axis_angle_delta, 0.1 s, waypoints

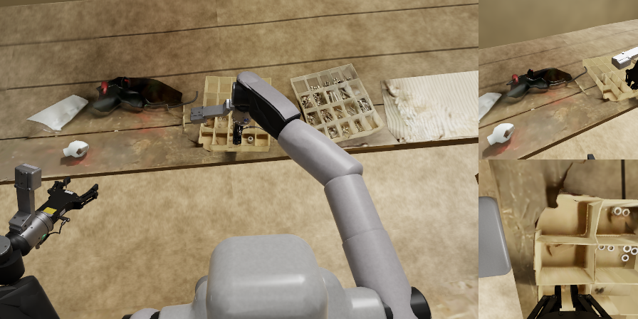R 551 24 17, 1 11 -99, 99 -13 -1, 12. L 364 427 205, 76 -31 -57, -38 -93 1, 70. Camera 2 44 1101, 40 -2 -92, -9 -100 -2

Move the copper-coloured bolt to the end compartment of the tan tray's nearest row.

right position: 0.1 -0.2 -0.1; rotation: -0.88 0.26 0.39 0.6; gripper: 1.1
